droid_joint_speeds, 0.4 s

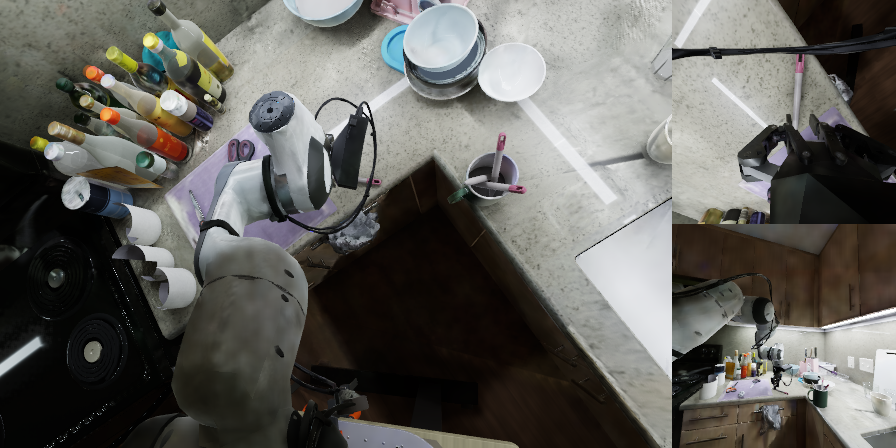R joints -10 39 14 -95 -11 134 -72, 681 34 33, 0 1 -100, -99 14 1, 36. Camera 450 -201 852, 14 26 -96, 3 -97 -26

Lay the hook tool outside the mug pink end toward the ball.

[0.00, 0.04, -0.01, 0.01, -0.01, 0.04, 0.01, 0.59]
